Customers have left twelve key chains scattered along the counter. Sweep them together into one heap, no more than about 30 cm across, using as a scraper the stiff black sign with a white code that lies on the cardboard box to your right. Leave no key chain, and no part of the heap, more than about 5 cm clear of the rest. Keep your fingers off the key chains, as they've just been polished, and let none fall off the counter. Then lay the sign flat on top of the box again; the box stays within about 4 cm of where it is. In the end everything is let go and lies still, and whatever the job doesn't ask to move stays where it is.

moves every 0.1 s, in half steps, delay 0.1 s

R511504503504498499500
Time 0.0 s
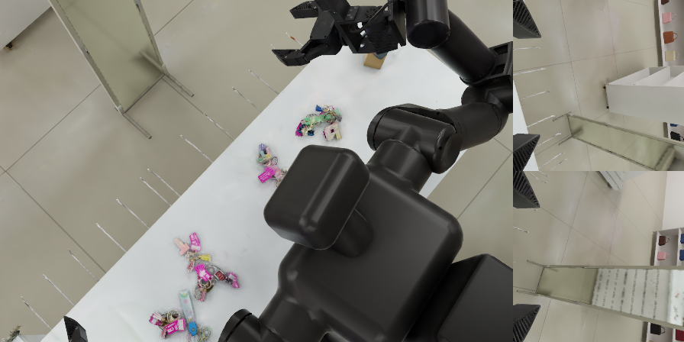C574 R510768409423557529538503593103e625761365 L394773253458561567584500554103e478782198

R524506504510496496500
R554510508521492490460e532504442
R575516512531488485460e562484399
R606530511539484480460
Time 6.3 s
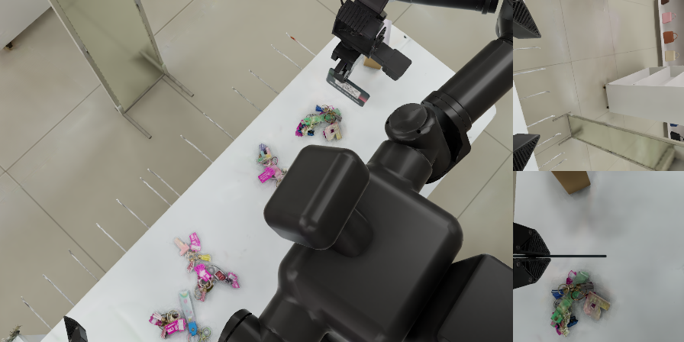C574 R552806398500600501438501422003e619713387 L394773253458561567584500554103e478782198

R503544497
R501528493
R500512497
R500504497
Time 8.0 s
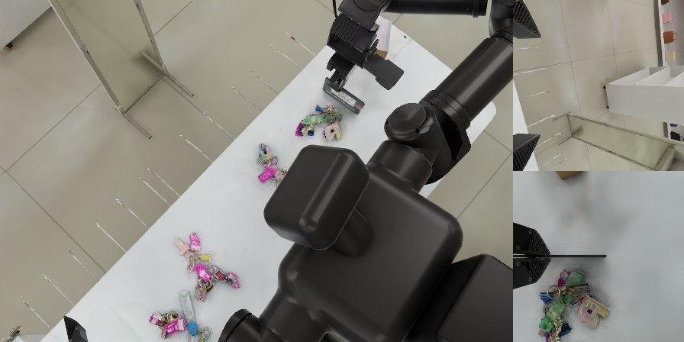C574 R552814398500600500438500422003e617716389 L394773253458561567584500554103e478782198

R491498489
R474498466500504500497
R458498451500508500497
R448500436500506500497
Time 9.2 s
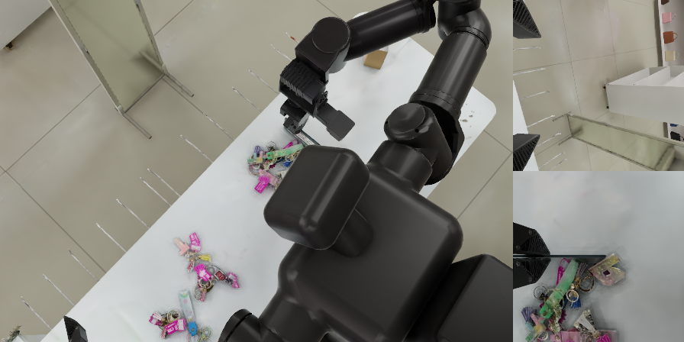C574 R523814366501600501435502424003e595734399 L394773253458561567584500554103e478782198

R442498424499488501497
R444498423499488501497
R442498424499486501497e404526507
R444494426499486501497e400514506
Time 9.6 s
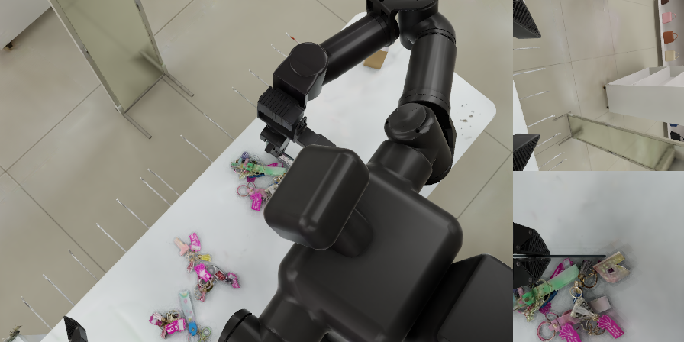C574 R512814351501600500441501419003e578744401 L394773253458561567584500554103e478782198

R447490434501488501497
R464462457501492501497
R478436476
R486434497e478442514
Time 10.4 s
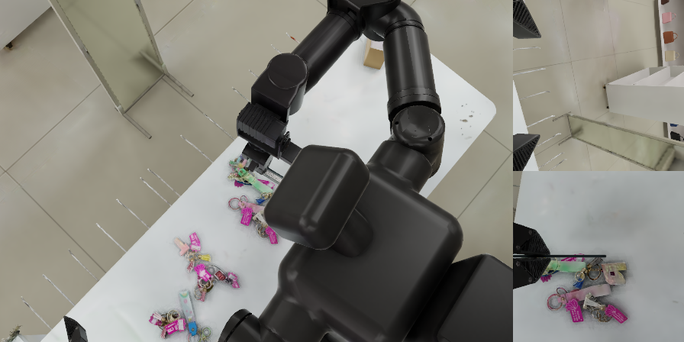C574 R504801341501600501446501416003e562737403 L394773253458561567584500554103e478782198

hold
hold
R484500476496500504497
R470502454490500507497
R451504416485500510497
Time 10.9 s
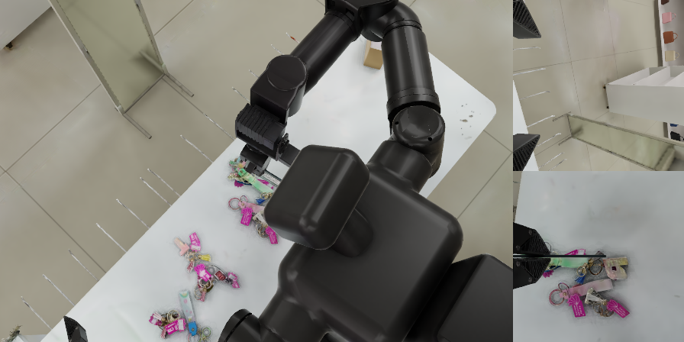C574 R501801337498600497446497416003e557737402 L394773253458561567584500554103e478782198

R433506391480502514497e418498481
R428506377476502516497e411498474
R428506388482502516497
R428506382479502516497
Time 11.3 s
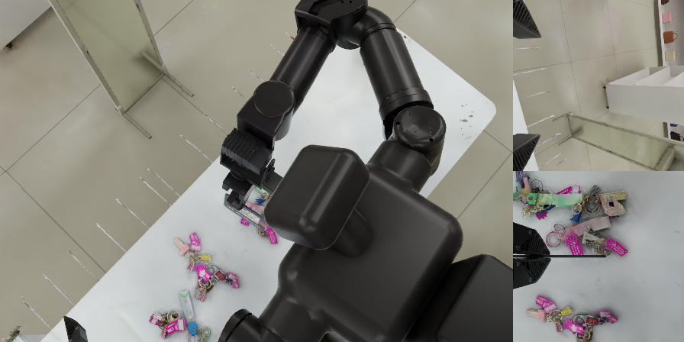C574 R486802314486598483445478419003e543740397 L394773253458561567584500554103e478782198

R433506376478502514497
R432508378478504514497e423518447
R432508378478502514497e424512443
R429508384480502514497
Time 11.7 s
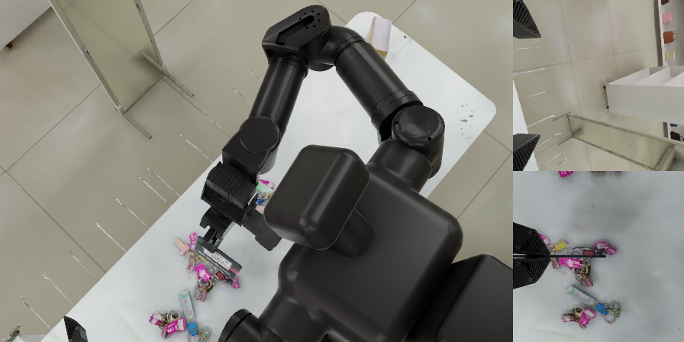C574 R471803288475591467447459426003e527746386 L394773253458561567584500554103e478782198

R429508381478502514497
R430510377478502514497
R430510379479504513497e444520423
R438516389480504512497e454516427
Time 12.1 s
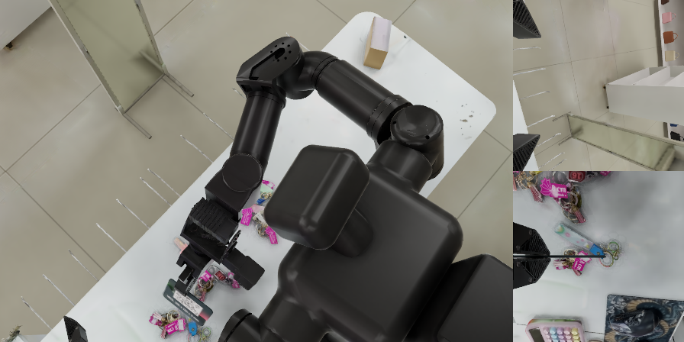C574 R456804263464581453451441436003e516751373 L394773253458561567584500554103e478782198

R444524406483502512497
R467552442490502507497
R490574476
R501564496
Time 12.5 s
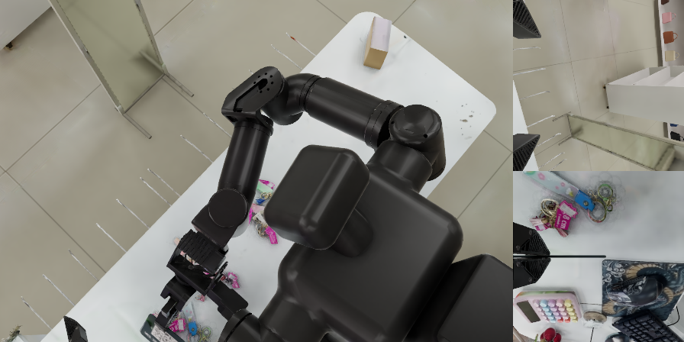C574 R447812251458575448455434441003e512756363 L394773253458561567584500554103e478782198

R503544497
R509516508503500497497
R517504520507500493497
R529492545517500486497
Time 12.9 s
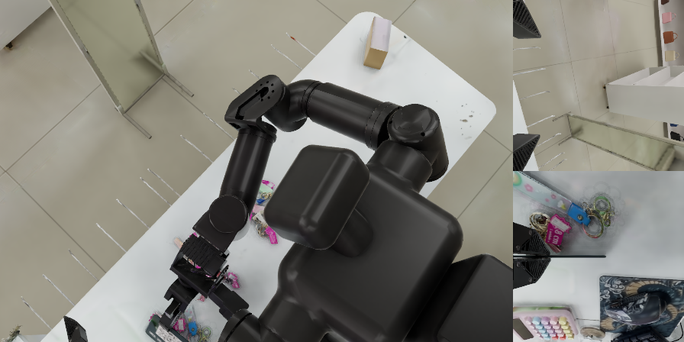C574 R450818252461577450453436439003e513758362 L394773253458561567584500554103e478782198

R539490566525500480497
R545488577529500478497
R548488580531500477497
R548488583531500477497
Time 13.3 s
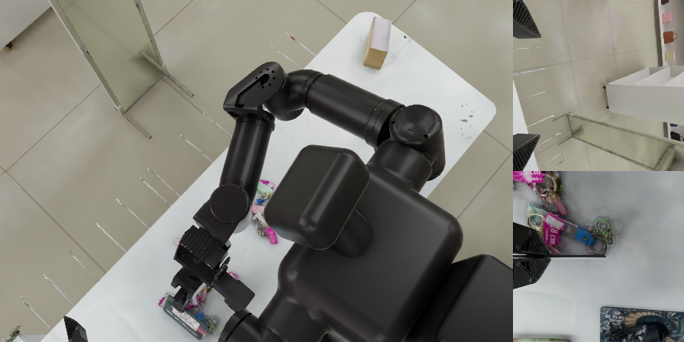C574 R460816266475591467444458428003e512752366 L394773253458561567584500554103e478782198

R548490583531502477497
R546492584529502478497
R545494583528500480497
R539490580527500481497
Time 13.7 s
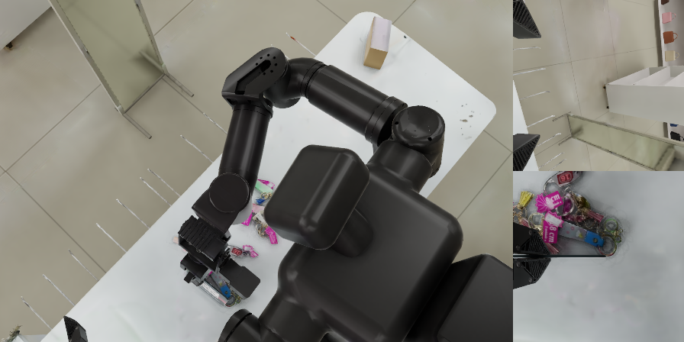C574 R470814283491599487439484422003e511744370 L394773253458561567584500554103e478782198

R539488574525500483497e496454516
R515460537514500491497e492448509
R492434509
R480432486497500506497
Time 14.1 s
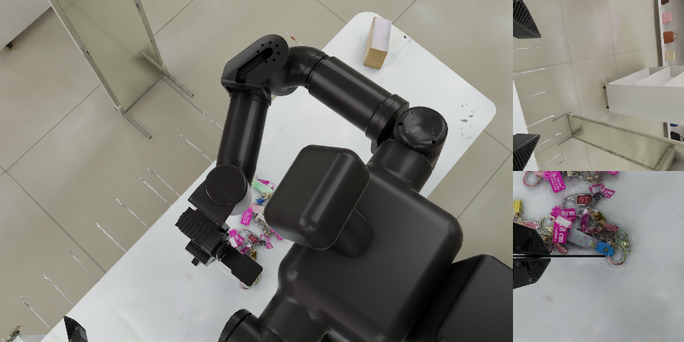C574 R474808292500600498438498422003e510737372 L394773253458561567584500554103e478782198

R481446482494500506497
R491470489e494474497
R496488496e496478499
R496498501
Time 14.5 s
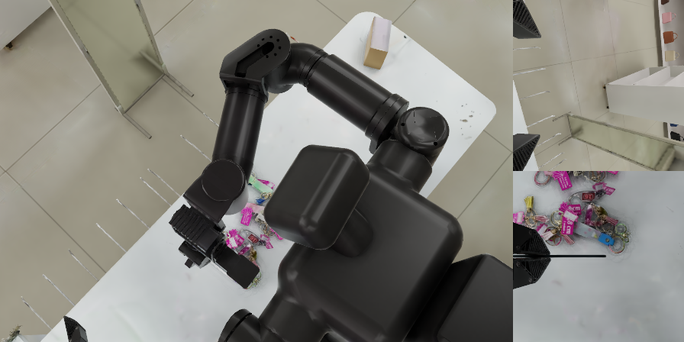C574 R472801289497600496438495422003e508732371 L394773253458561567584500554103e478782198

hold
hold
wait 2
R500498500493490504497
R500498497487480507497
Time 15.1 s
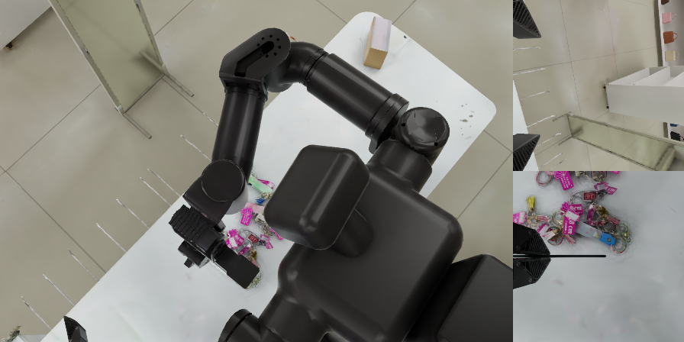C574 R472801289496600494441493420003e510732373 L394773253458561567584500554103e478782198

R508500494479466510497
R518500484472456515497
R539504471469454512497
R556506457468452510497
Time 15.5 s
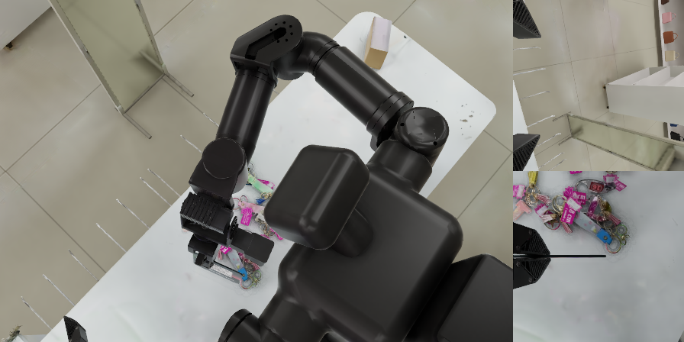C574 R476801285492596474468472409003e515734380 L394773253458561567584500554103e478782198

R564520448470458507497e520516517
R569532450476464505497e511518505
R548554471487478502497
R522570488496492499497
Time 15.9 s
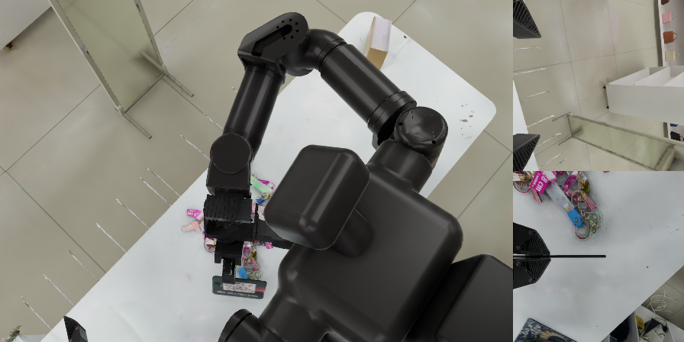C574 R487806275496589456494455411003e519738382 L394773253458561567584500554103e478782198

R508560500
R507540498
R504520510
R506506520504500499497
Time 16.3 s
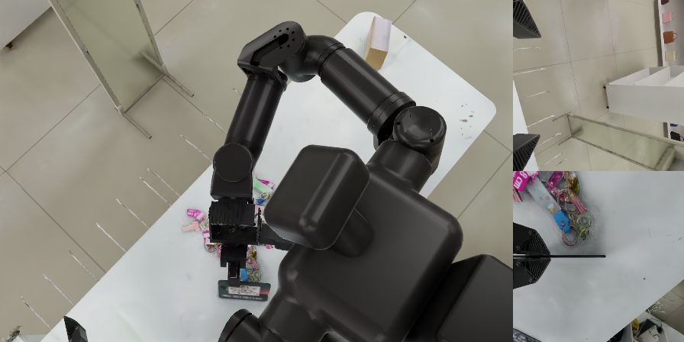C574 R488815275497589455494455411003e520742382 L394773253458561567584500554103e478782198

R506500548510500498497
R511498566511500500497
R508492578514500500497
R510488576514500500497
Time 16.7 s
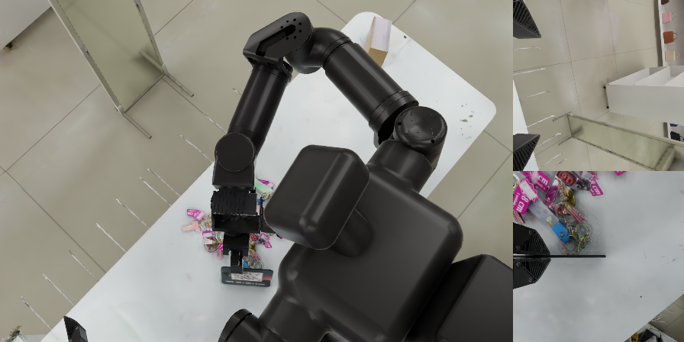C574 R490815287498593462493462408003e523738386 L394773253458561567584500554103e478782198

R504460551510500501497
R502434524e506444514
R497434506e497448506
R492450503
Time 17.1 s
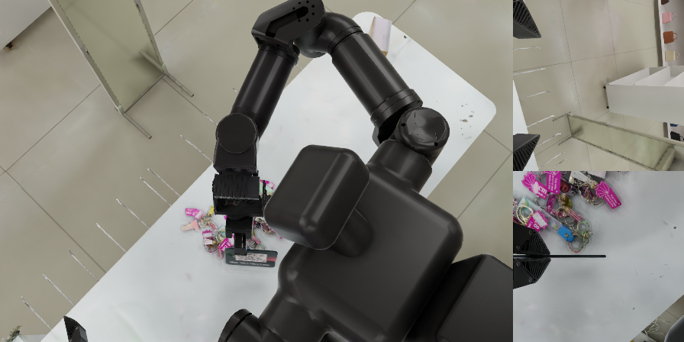C574 R491805293498594466493466406003e526731390 L394773253458561567584500554103e478782198

R496474501
R496490501
hold
hold
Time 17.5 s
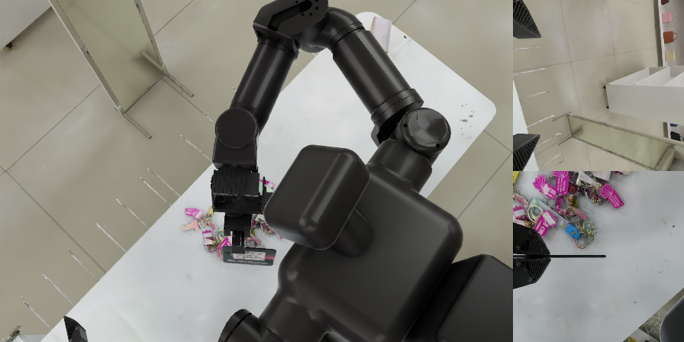C574 R491802293498594466493466406003e526727390 L394773253458561567584500554103e478782198

R482500510506516497497
R462498519507530496497
R434496531510548493497
R414496542513566490497
R404496547515572490497
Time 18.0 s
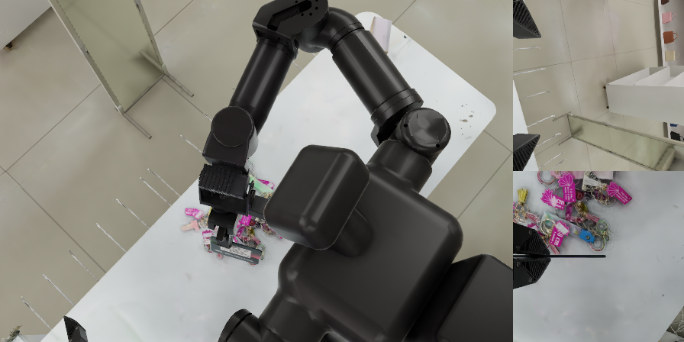C574 R478802299493597475459474412003e524726389 L394773253458561567584500554103e478782198

R407496544515570490497e466478472
R406496542514570491497e457476464
R406496545515570490497
R416504541514564491497
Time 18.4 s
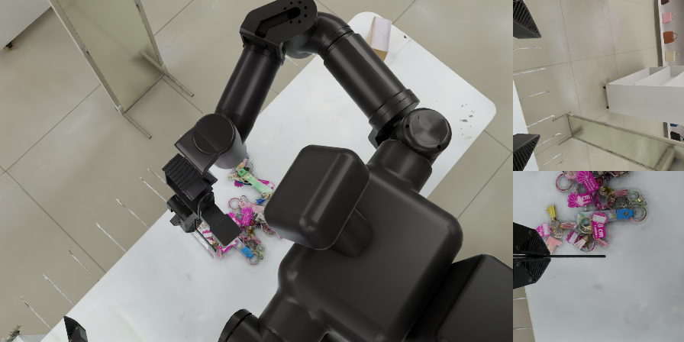C574 R459801309492599490418488444003e517724383 L394773253458561567584500554103e478782198

R420510534513558493497
R452540520506534494497
R480566506503514497497
R500566503
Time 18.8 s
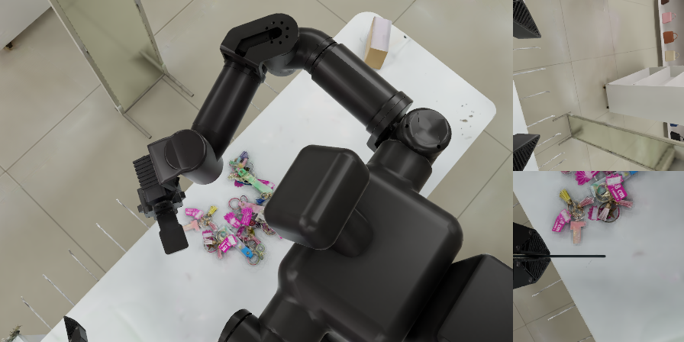C574 R448808314493600498406493467003e511726375 L394773253458561567584500554103e478782198

R503546497
R513522504
R524510507500500497497
R547500518501500493497
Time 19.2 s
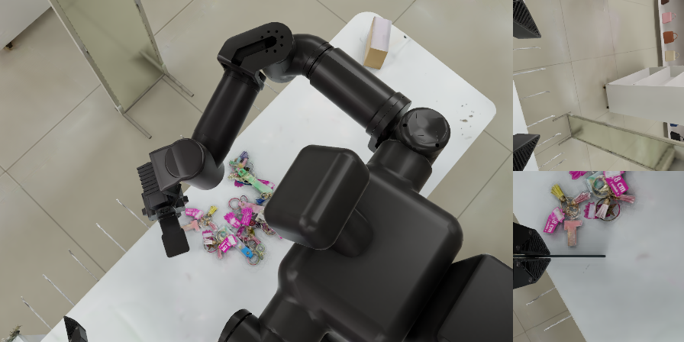C574 R450813314494600498405494468003e511729375 L394773253458561567584500554103e478782198

R565498525503500489497
R553470520503500491497
R533444512503500494497
R520434525500484500497
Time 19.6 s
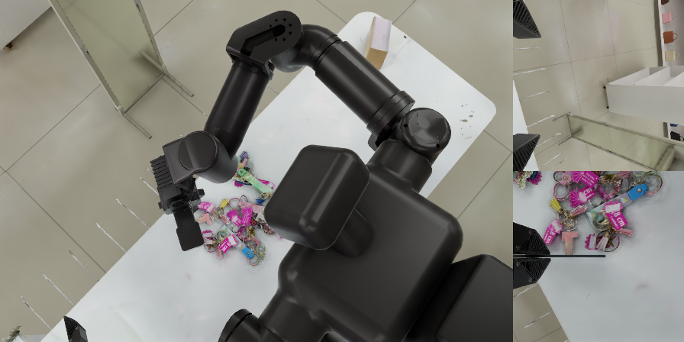C574 R461808318502600500405502468003e516726381 L394773253458561567584500554103e478782198

R518440542500470503497
R535466579501452501497
R549486598501434501497
R561500615501432499497
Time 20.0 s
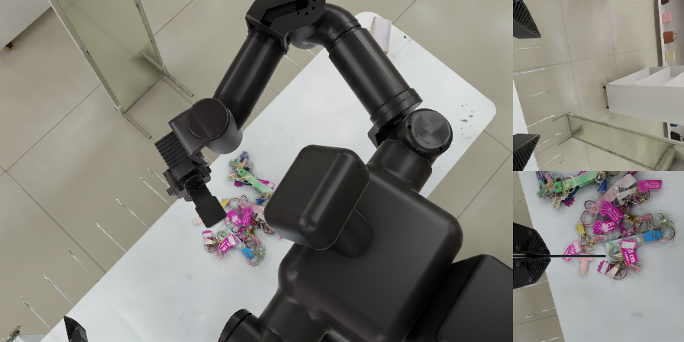C574 R468801330500600500423500436003e526719390 L394773253458561567584500554103e478782198

R560500614501432499497e586470547
R557500614501432501497e573472534
R555498615501432501497
R552508604501440499497
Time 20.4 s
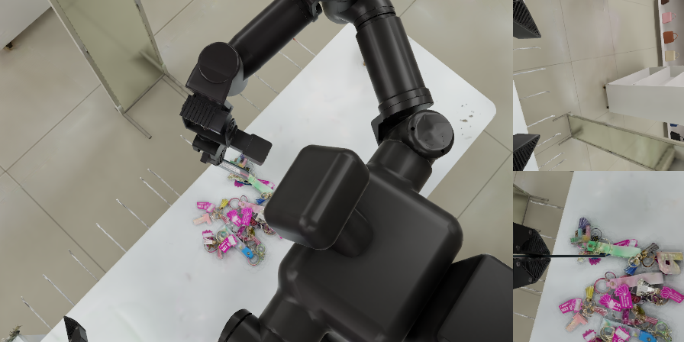C574 R481801352500600500467500405003e541715399 L394773253458561567584500554103e478782198

R547518593501446499497
R528544555500468500497
R512566522500490500497
R508560500
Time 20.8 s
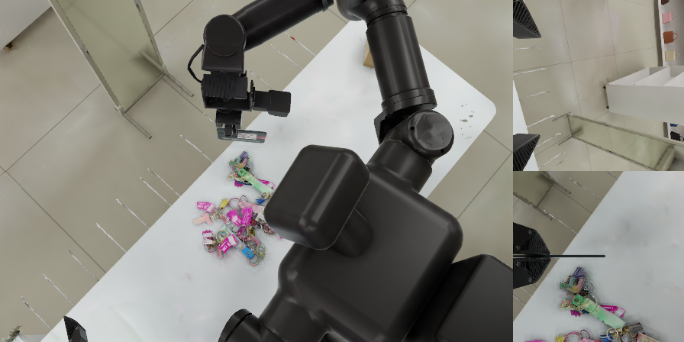C574 R487809365499600502492502400003e546718401 L394773253458561567584500554103e478782198

R506540497
R500520486
R498508476
R498502448e477490492
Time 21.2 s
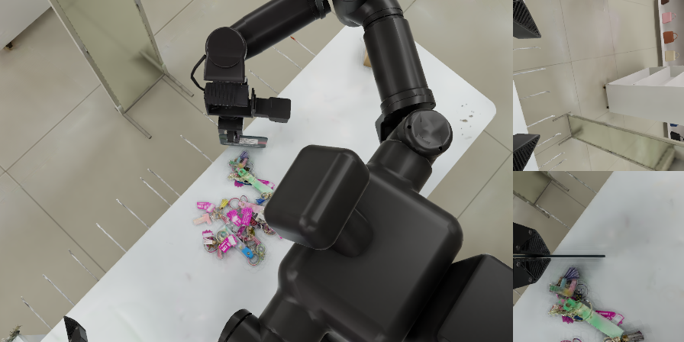C574 R487813363500600501492501400003e544721400 L394773253458561567584500554103e478782198

R496502427e467490488
R497496419
R497494419
R499466443
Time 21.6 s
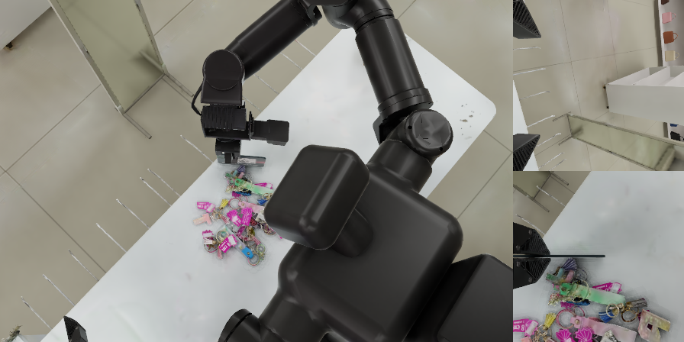C574 R486813348500600502491502400003e539719398 L394773253458561567584500554103e478782198

R501440467
R493436493
R494446503
R497472506
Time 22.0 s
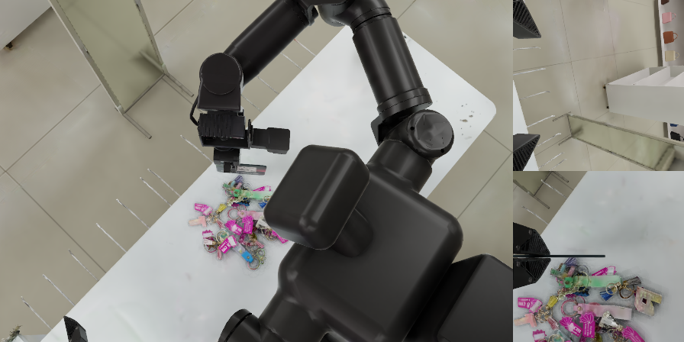C574 R486802344501600501492501400003e537715397 L394773253458561567584500554103e478782198

R496490504
hold
hold
R520498520499508501497
R539496535499516501497
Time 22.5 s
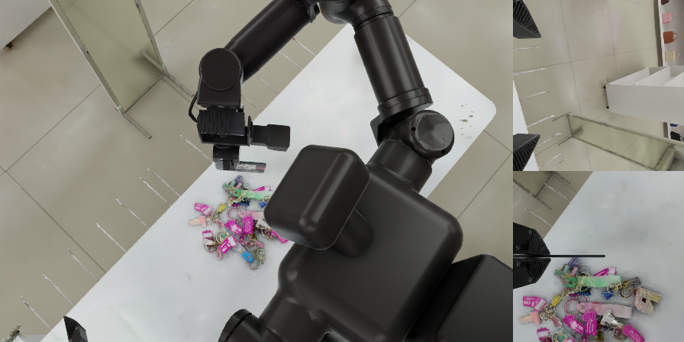C574 R487801345500600501491500400003e544714399 L394773253458561567584500554103e478782198

R579496568499530504497
R609494589497542506497
R624494601497548506497
R624492601497550506497
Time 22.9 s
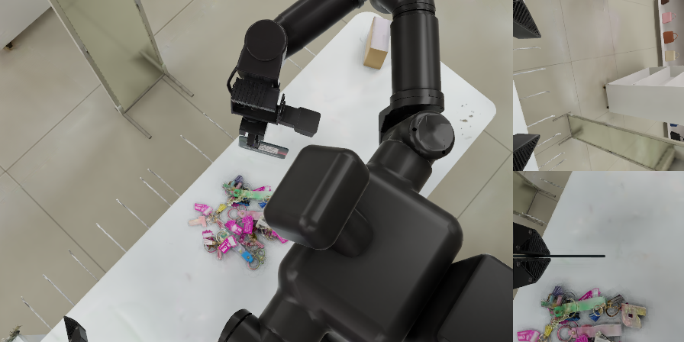C574 R506799361496600500465499406003e573717402 L394773253458561567584500554103e478782198

R626490600495550511497
R626490597493550518497
R626486592492550531497
R624482590494552541497
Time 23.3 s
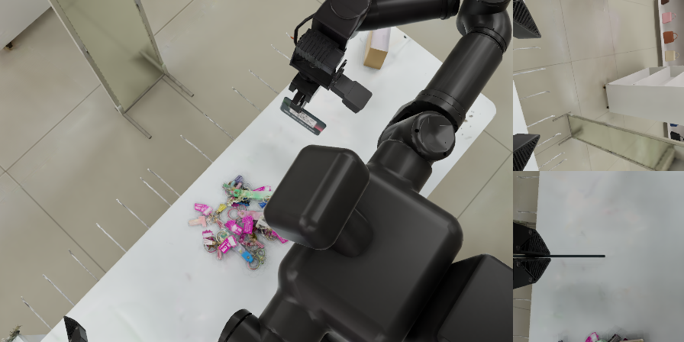C574 R531797381483598498437488424003e615728386 L394773253458561567584500554103e478782198

R624478590492554551497
R626474592491554561497e583628297
R627472593492554565497e526640327
R620472594494556569497
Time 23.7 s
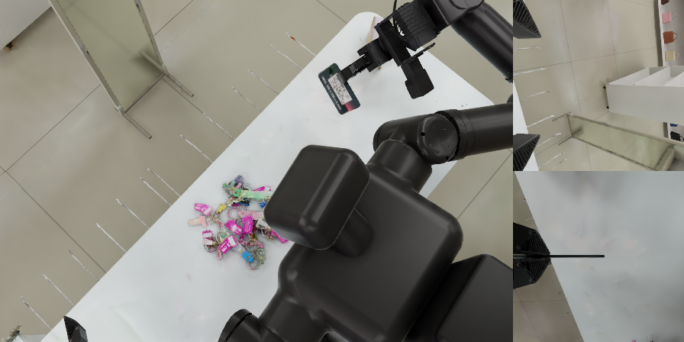C574 R554794396451587503426460446003e638744355 L394773253458561567584500554103e478782198

R607480590494554569497
R597488583494554569497
R593498576494556572497e479548427
R597510578491564581497e459572433
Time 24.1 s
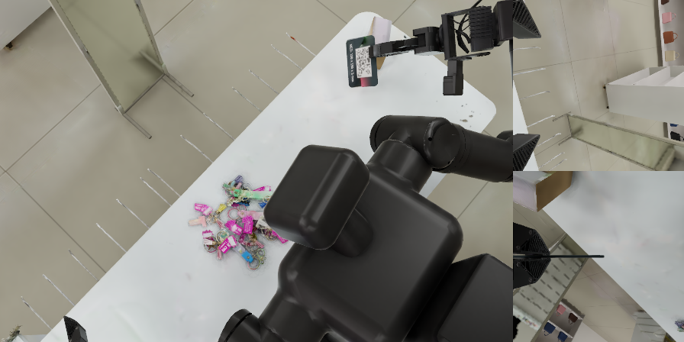C574 R573791413421556523439425475003e634762335 L394773253458561567584500554103e478782198

R580522572490564582497e445580441
R556532560491556572497
R535530548494544561497
R530528541495538554497e470530471
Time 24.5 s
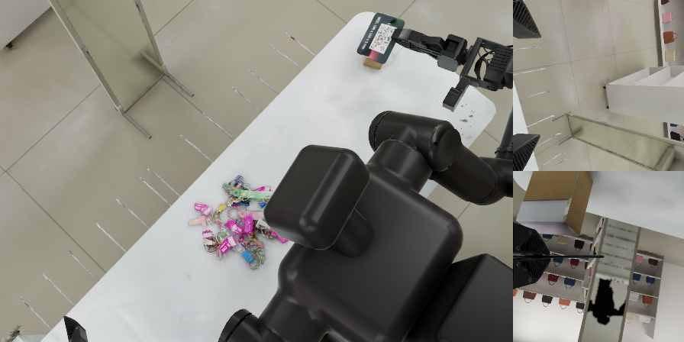C574 R586796426418514555481402496003e626773326 L394773253458561567584500554103e478782198

R520520528495526537497e494504475
R513526507493514518497
R506512503497506509497
R501504501
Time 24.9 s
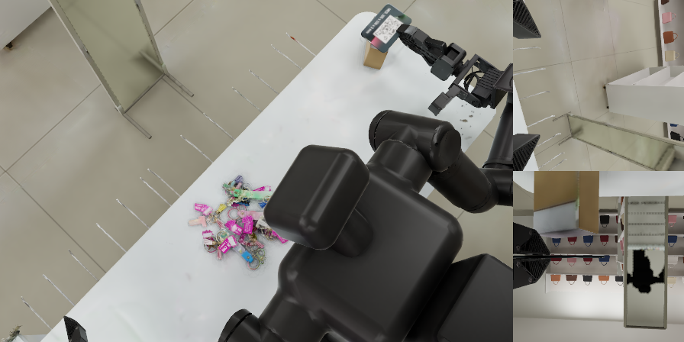C574 R589798430424501565499400500003e623776323 L394773253458561567584500554103e478782198

hold
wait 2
R500508500
R500516500
R499526499
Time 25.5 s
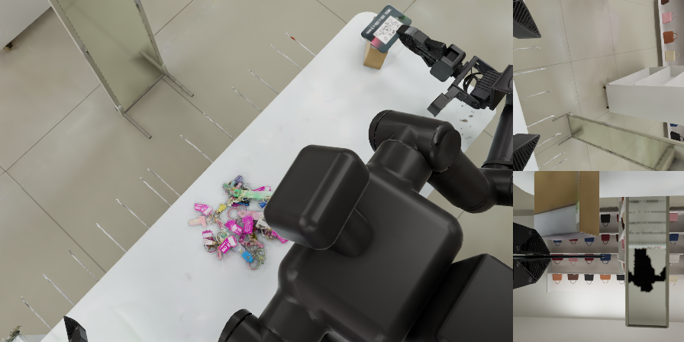C574 R589800430424500565499400500003e623776323 L394773253458561567584500554103e478782198

R499532501e517484500
R499524501e521478498
R498524493
R501514496497500500525
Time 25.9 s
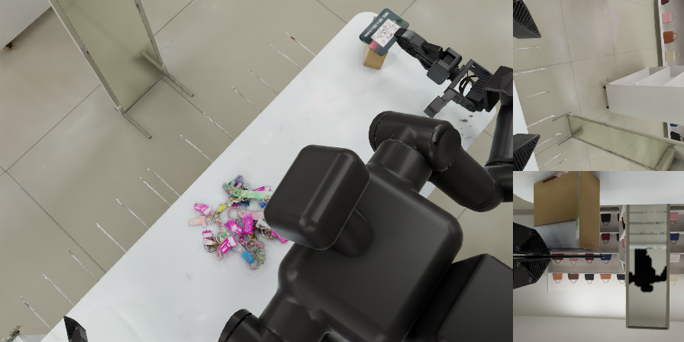C574 R589804430424500565500400499003e625775323 L394773253458561567584500554103e478782198

R501508499499500499525
R503502497499500499521
R506500494500500500508e514484494
R515500487e520476491
